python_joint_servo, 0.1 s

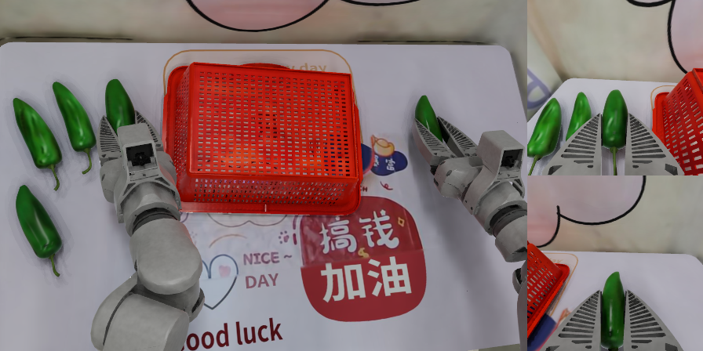R joints -83 5 19 -119 -16 -48 27, 559 -359 44, 81 -2 -58, -3 -100 0, 38. L joints 70 13 21 -108 -32 45 43, 623 175 45, 80 14 -58, 11 -99 -8, 40. Camera 328 129 799, 23 -21 -95, -17 -97 18
right.servo_j([-1.444, 0.083, 0.339, -2.076, -0.285, -0.841, 0.479])
right.gripper.move(0.038)
left.servo_j([1.225, 0.220, 0.365, -1.887, -0.552, 0.781, 0.742])
left.gripper.move(0.040)

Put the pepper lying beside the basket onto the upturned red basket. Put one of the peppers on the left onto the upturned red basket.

right.servo_j([-1.470, 0.093, 0.342, -2.210, -0.279, -0.889, 0.500])
right.gripper.move(0.034)
left.servo_j([1.275, 0.234, 0.358, -2.051, -0.555, 0.839, 0.794])
left.gripper.move(0.037)
